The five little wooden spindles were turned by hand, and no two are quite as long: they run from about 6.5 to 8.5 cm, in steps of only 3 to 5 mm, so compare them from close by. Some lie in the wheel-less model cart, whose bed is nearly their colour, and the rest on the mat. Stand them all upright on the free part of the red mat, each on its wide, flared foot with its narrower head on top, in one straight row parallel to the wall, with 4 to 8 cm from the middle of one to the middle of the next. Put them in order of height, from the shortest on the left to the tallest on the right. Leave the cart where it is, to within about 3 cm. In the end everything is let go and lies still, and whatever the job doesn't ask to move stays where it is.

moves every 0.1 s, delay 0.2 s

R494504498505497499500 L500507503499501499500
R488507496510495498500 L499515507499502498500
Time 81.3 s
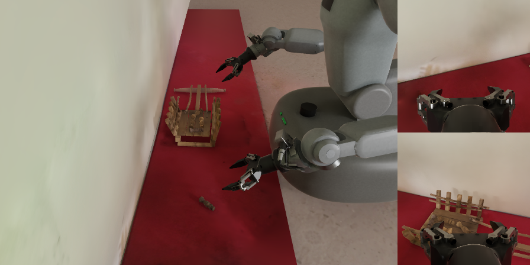C536 R519669599420557481476499597097e664622582 L515673430425561527532498595097e662613420

R482509493514492497500 L499521509498503497500
R481511492516491496500e484497532 L499523509498504496500
R481511492517490496500e481497534 L499523510498505496500
R482512491517488495500 L499523510497505496500
R481512491516488495500 L499524511497504496500
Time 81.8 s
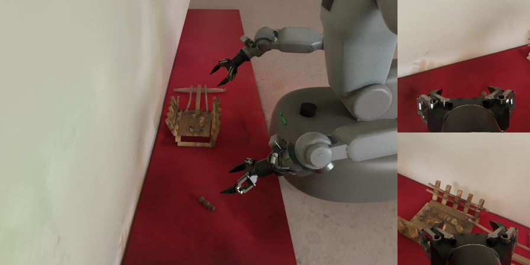C536 R511674596426566487463476590097e657622591 L515683434430566529538499593097e659614419

R481512492516489495500 L499524511498504496500
R482514492515488495500e470501515 L499523510498505496500e485501491
R482513491515488494500e468501512 L499523509498505496500e484501491
R482513492515488494500 L499521509498505496500
R481512491514487494500 L500520508498505496500
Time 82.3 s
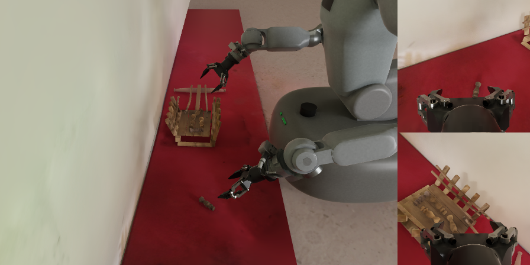C536 R502680593434575493444457571097e643621602 L515695439437571532545500589097e652615416

R483514493514487493500 L500516506498505496500
R483514494514487493500e466500503 L500514505498504496500
R487512495514487493500e469501499 L499512505498505496500
R489510493512487493500 L500512506498505496500
R491508494512486493500 L500512504498505496500
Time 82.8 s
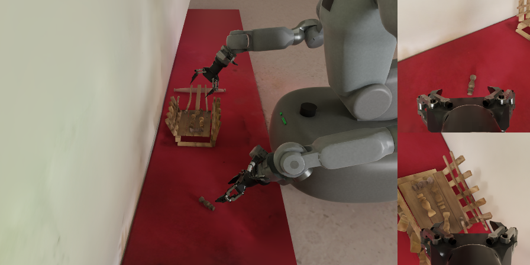C536 R493686590444583500425450543097e625620608 L515703443445577534553500585097e645616413

R491508498513486493500 L501512506498505496500
R492508498513486492500e472497498 L499511504498505496500
R492508497512486492500e473498494 L500510505498505496500
R491507494510486492500 L500508502498505496500
R492508495510486492500 L500506502498505496500
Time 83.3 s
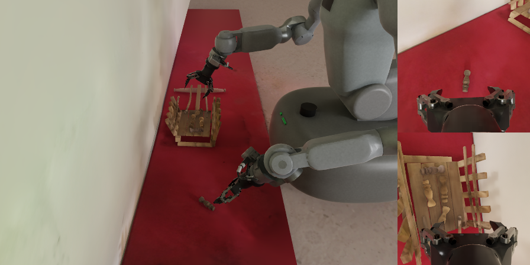C536 R489690588455589506412454511097e611617609 L515708445454581536560499580097e638616411

R496505498507492495500 L499503500499503498500
R497505498507492494500 L500503502499503498500
R496506498508488492500 L501505502499504497500
R494502498505491495500 L499502501499503498500
R499504500506491494500 L500503500499502498500
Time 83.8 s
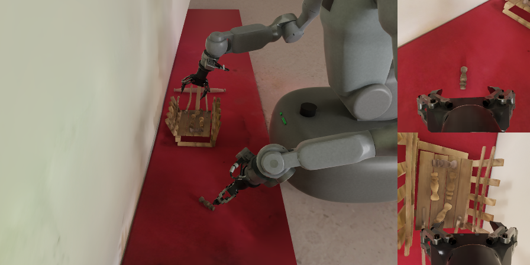C536 R486692587464593511407466486097e599614608 L515711447461584537565497576097e633616409

R499504499508487492500 L501504502
R495502498508485491500 L499502501
R497504499508485490500
R497504499507488492500
R498504498505491494500
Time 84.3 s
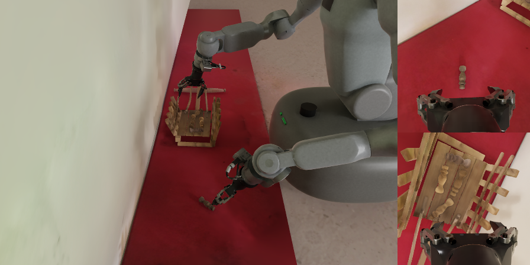C536 R485693587474595516409482462097e590610607 L515712446463585537567497575097e630616408

R499503499502496497500e491493501
Re496495503
R500500503
R500500502
hold
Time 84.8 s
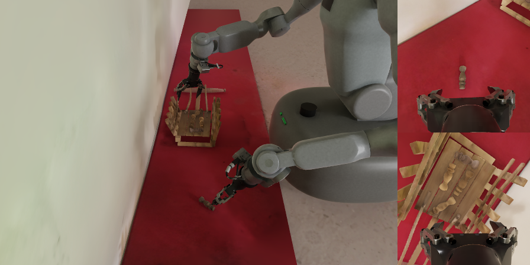C536 R484694586478596518412488455097e584607606 L515712447463585537567497574097e630616408

hold
R503503493501495498460 L498503501501501501460
R507507485501490496460 L495505501503502502460
R509510478501486495460 L495509502503502503460
R510511475501483494479 L494511502503501503479
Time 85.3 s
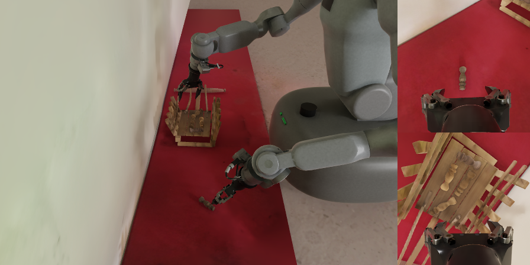C536 R486695584479596518415491448067e583607605 L514712447462584539568497573067e629616409

R509510474500482494490 L495511504503501502491
R509510475500483494500 L495510502503500503500
R510511476500483494500e489494496 L495510503503500503500
R510511474500482494500e489494496 L496511503503501502500
R509510479500482494500 L494509503503501503500
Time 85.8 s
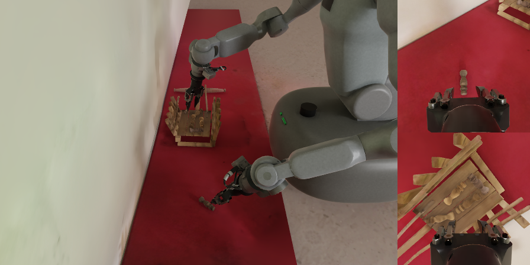C536 R491700572485598512434499425046e581606603 L511717449459580544570497571047e627617411

R508511480500482494500 L495510503503501503500
R506509484499482495500 L497510503503500503500
R506508486499482495500 L496508502503500503500
R505507490499483495500e486487500 L497506502503500502500
R504507488499483495500e483484500 L497504501503500502500
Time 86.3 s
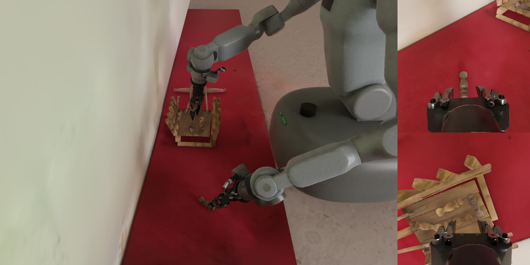C536 R495705564492599507463504407046e576603601 L509721451455575549572497570047e624619414

R505508493500482495500 L498504502
R506510494499483496500 L499504501
R504507495499490497500 L499502501
R502505497500490497500e478472502 L498502501
R502506496499487497500 L498502502
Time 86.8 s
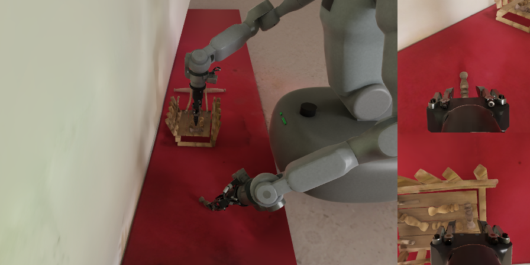C536 R496708560497600503489502401046e569596601 L508723451454573551572497569047e622620415

R503506504501489498500 L499501502
R506508506502495498500
R504507500501497499500
R502506496
R501505497e491489494
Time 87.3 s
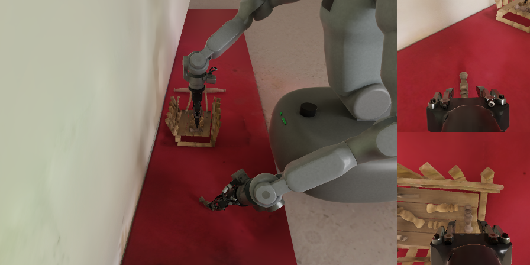C536 R497710559500600501503501400046e561586600 L507724452454573551572496569047e622620416

R501503498e491489496
R500502503
R501502500
hold
R501500498
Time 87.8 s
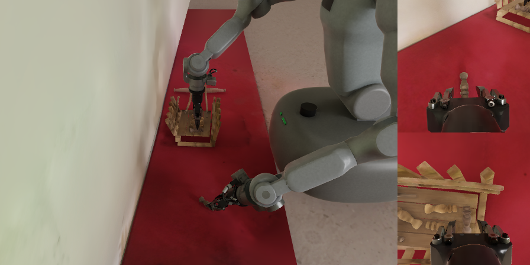C536 R497712558500600501504501400046e559585598 L507724452454572551572497569047e621620416

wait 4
R501506500 L497506502
R501511500 L494510505
R501510501 L495507505
R500507501e493494494 L495506503500501500500
R499506501e492491493 L495507502
R498505504 L495506503
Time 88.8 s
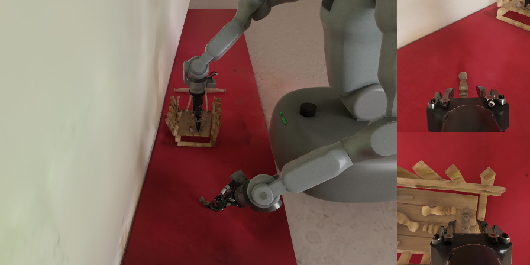C536 R498715557500600500503500400046e558585596 L506727454454572551572497569047e619621418

R499503503 L498504502
R499503501 L498503502
R500505500 L496503502
R500506501e494494493 L496504503
R499506501e493493492 L496504502
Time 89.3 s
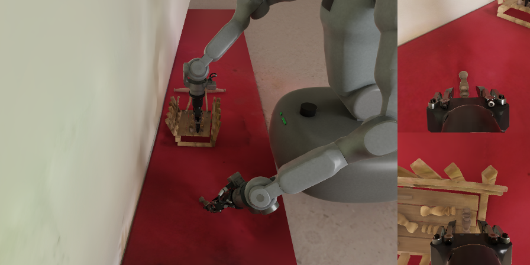C536 R497717558500600501504501400046e556584594 L505730455455572552573496569047e616622420

R498503504 L497503501
R499501502 L498500500
L498499500
hold
hold
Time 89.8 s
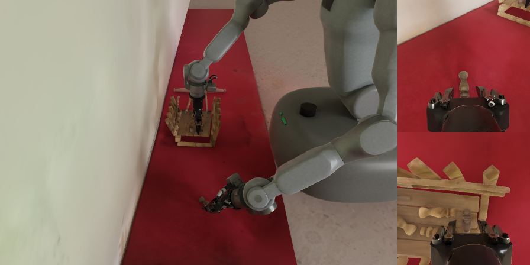C536 R497719558500600501504501400046e555583592 L504731456454572552573497569047e614622421

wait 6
R500500500500500500460 L500500500500500500460
R500500500500500500460 L500500500500500500460
R500500500500500500466 L500500500500500500465
R500500500500500500481 L500500500500500500482
R500500500500500500481 L500500500500500500482
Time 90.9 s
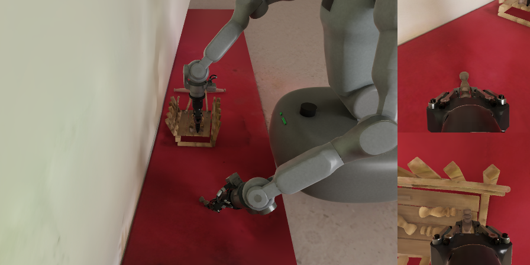C536 R497719558500600501504501400020e555582592 L504731456454572552573497569019e615622420

R500500500500500500481 L500500500500500500482
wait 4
R500492500 L500488501
R500484500 L500476502
R500478499500501500490 L498476502497504504490
R501476499500502500490 L496483504493507507490
R502475497499502500490e496478512 L498490506490510509490
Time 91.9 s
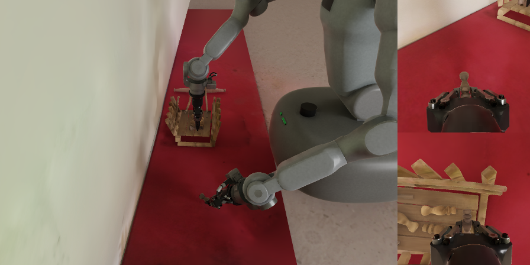C536 R497714558500600502503502400020e554579595 L503725456454573551574499568019e617621418

R501475497499503500490e495477510 L499491508489511510490
R502477500501503500490 L498492507489512510490
R504478498 L498492508489512510490
R505478492500502500490 L497494507488512510490
R504479488500503500490 L497494509488512509490
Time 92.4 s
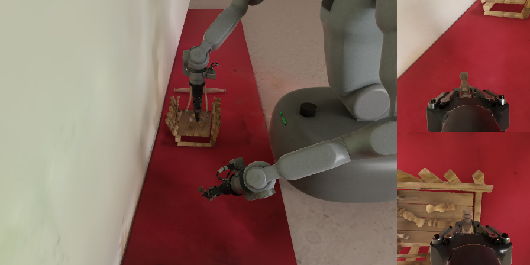C536 R498701556500600501498501400020e553570600 L501720459450574545583525550019e620619414

R507486482500503500490e496489498 L497495509488512509490
R507492478499503500490e494492494 L495494509488512510490
R509499477500502500490 L495495509488512509490
R510503476500502500490 L495496510488512508490
R510506475500502499490 L495496508487512509490
